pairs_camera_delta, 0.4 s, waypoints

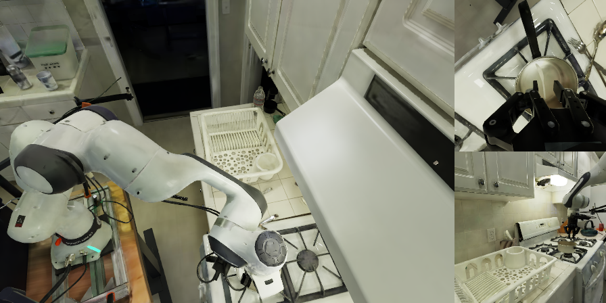R 74 371 767, -5 51 86, 43 -76 48, 30. Camera 966, 0 -64 -77

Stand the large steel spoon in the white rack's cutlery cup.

position x=+26 y=-113 z=+94 rotation rx=-8.5 ry=+6.9 rz=-2.3 grip=-1
